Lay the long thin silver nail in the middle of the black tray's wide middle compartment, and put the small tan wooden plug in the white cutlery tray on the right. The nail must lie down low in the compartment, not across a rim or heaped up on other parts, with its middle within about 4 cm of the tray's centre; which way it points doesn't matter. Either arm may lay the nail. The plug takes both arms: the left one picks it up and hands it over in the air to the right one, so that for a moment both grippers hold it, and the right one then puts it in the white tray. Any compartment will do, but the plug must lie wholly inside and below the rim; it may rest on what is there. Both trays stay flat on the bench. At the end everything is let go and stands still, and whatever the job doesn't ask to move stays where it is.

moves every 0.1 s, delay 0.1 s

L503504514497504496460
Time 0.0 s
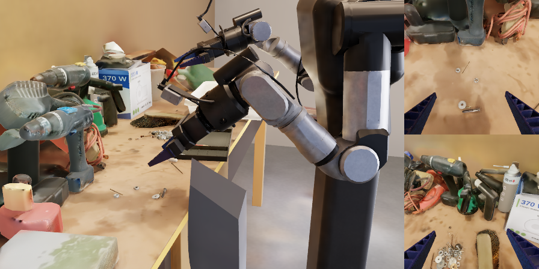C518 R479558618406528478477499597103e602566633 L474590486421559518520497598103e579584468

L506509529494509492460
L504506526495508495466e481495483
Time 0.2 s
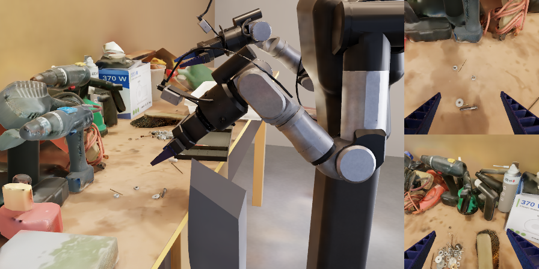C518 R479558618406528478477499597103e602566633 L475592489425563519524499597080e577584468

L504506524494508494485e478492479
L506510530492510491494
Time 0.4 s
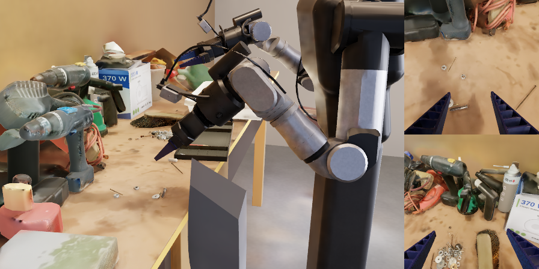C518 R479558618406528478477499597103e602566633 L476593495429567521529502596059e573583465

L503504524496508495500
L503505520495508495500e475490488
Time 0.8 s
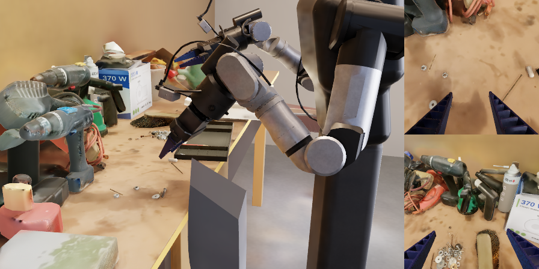C518 R479558618406528478477499597103e602566633 L479596505439576523542506591055e562579462

L504506524492512490500
L503505520492512490500e464480500
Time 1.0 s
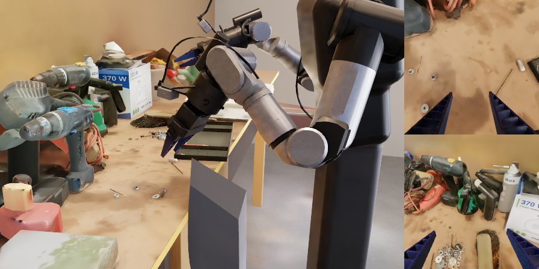C518 R479558618406528478477499597103e602566633 L480598510447582523550508586055e555576462

L503504518491512490500e463476497
L501504512490512491500
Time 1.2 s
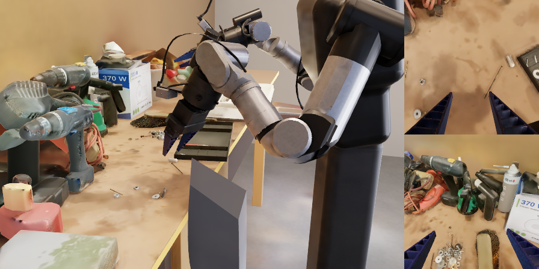C518 R479558618406528478477499597103e602566633 L481599514456587522558509581055e547572463

L502504514491512491500
L502504512492511490500
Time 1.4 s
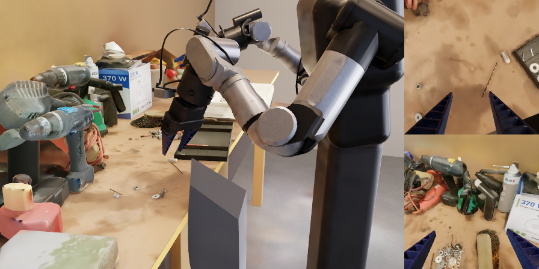C518 R479558618406528478477499597103e602566633 L481600517464591520566510574055e541568464

L502503511492511490500e469469503
L501502506491511490500e471468504
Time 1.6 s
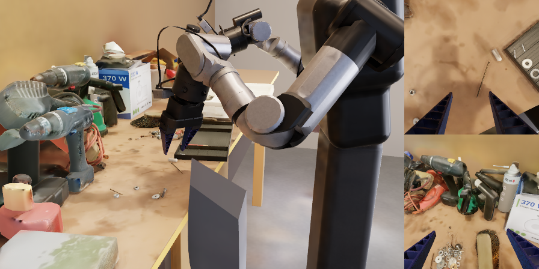C518 R479558618406528478477499597103e602566633 L482601520473595518573508568055e535563466

L500501506491511491500
L499501503494506495500
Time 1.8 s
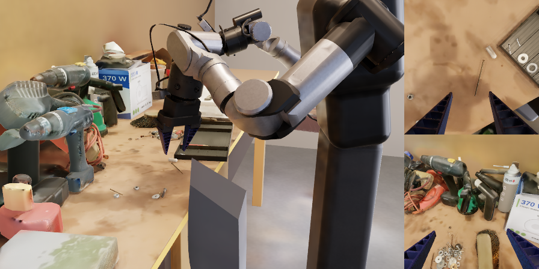C518 R479558618406528478477499597103e602566633 L483601521481597513579507561055e530557467

L501501504495507494500
L502502504493510492500e483474510
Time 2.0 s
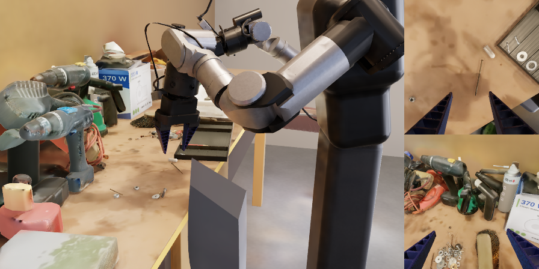C518 R479558618406528478477499597103e602566633 L483602522486598510582506556055e527553470

L499500503495506495500e486476506
L498500500494506495500
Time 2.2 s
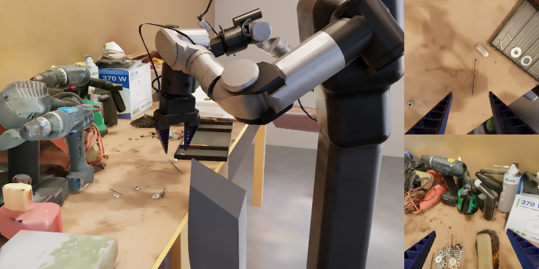C518 R479558618406528478477499597103e602566633 L483602523492599507586504550055e524549472

L501501502493509492500
L501501505496505494500
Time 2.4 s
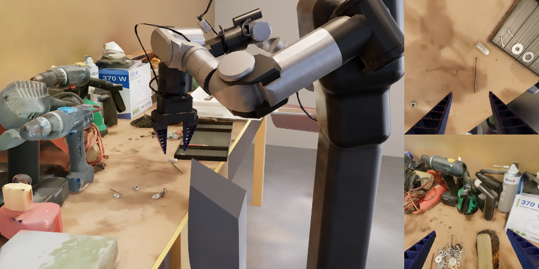C518 R479558618406528478477499597103e602566633 L483602523497600503589502545055e522545474

L500501503e494485501
L501501502e495488496
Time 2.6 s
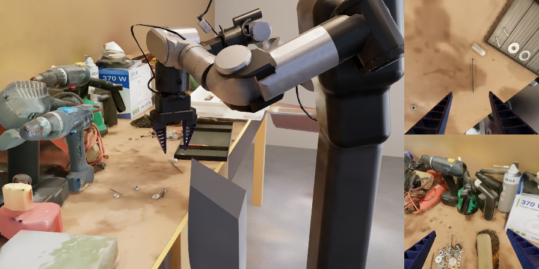C518 R479558618406528478477499597103e602566633 L484602524500600501590499543055e521543477

L498499498
hold
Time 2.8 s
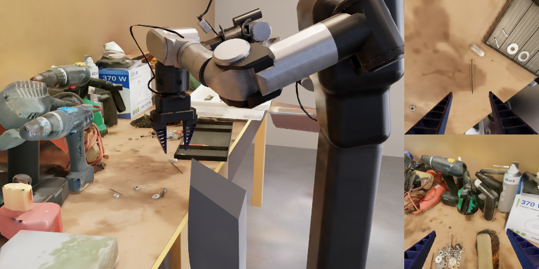C518 R479558618406528478477499597103e602566633 L484603524500600500590500543055e520541476

hold
hold
L500509500500500501481
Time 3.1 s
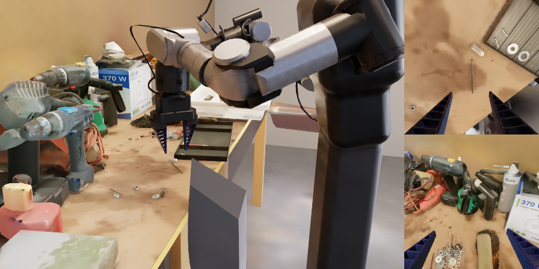C518 R479558618406528478477499597103e602566633 L484602524500600500590500543055e520541476

L501517500500500501481
L503518499499500499489
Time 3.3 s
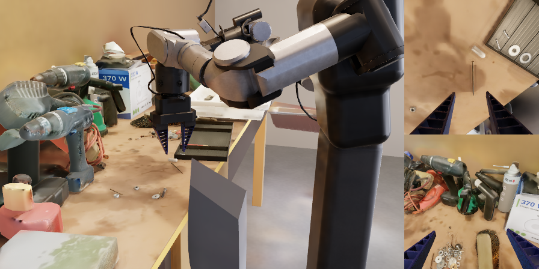C518 R479558618406528478477499597103e602566633 L483604524499600501590500543043e520541476

L503514500e498495497
L501511500e497491495
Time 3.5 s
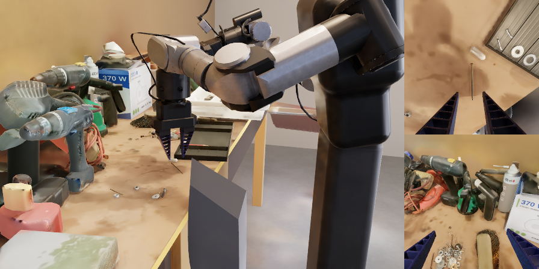C518 R479558618406528478477499597103e602566633 L484608525500600500590500543037e520542476

L498508497
L500507500
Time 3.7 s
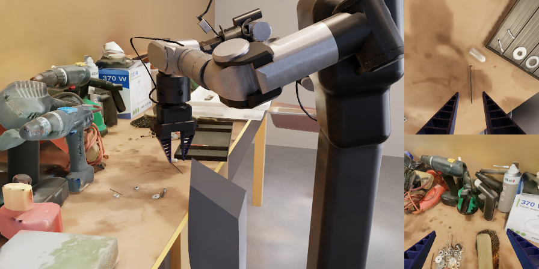C518 R479558618406528478477499597103e602566633 L484610525500600500590500543036e520540475

L501506500
L501507500e498495497
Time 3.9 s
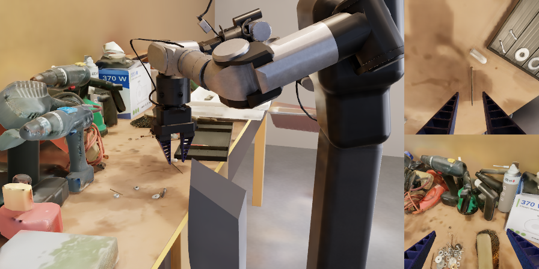C518 R479558618406528478477499597103e602566633 L484611525500600500590500543036e520540475

L501507500e498493496
L498505498
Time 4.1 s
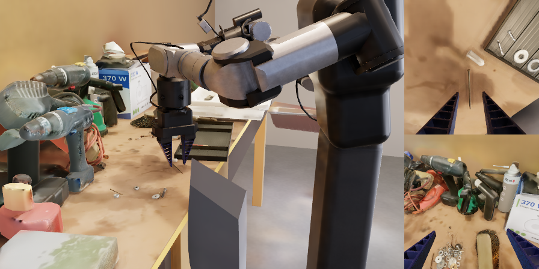C518 R479558618406528478477499597103e602566633 L485613525500600500590499543036e520540475

L500504499
L500502500
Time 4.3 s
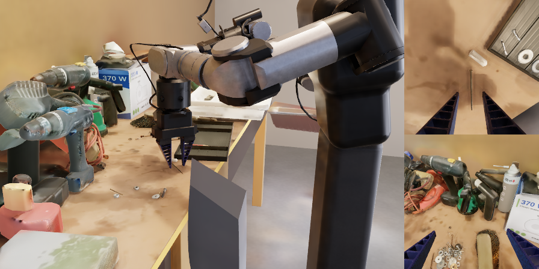C518 R479558618406528478477499597103e602566633 L484613524500600500590500543036e519539475

hold
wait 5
L500502500500500500464
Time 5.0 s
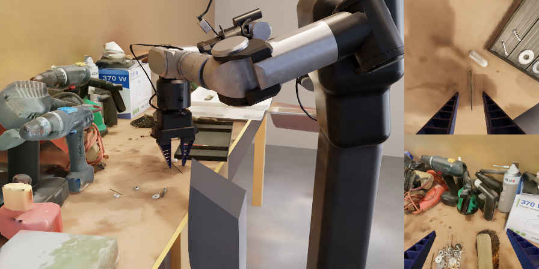C518 R479558618406528478477499597103e602566633 L484614524500600500590500543036e519539475

L500503500500500500464
L501502500500500500479
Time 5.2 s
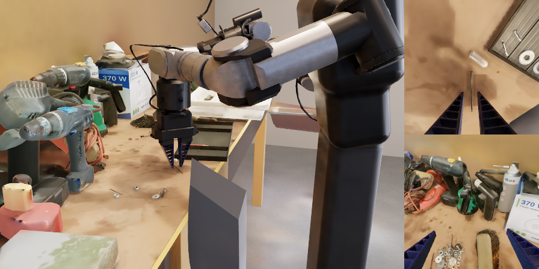C518 R479558618406528478477499597103e602566633 L484614525500600500590500543012e519539475

hold
L503482506501499500500
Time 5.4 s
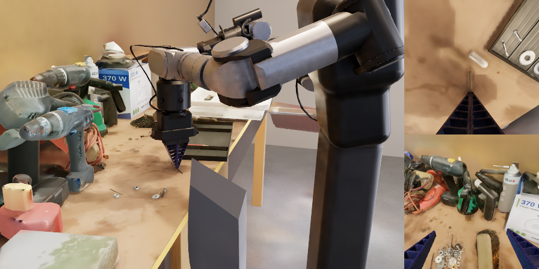C518 R479558618406528478477499597103e602566633 L484614525500600500590500543002e519539475

L505464513501497500500
L505468525503493500498
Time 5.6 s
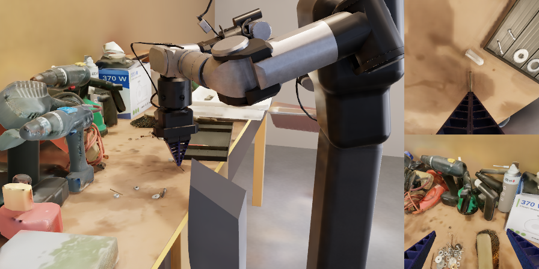C518 R479558618406528478477499597103e602566633 L485610526501600500589499545002e519538475

L509484533504490499498e496487515
L513491534504490498498e497489516
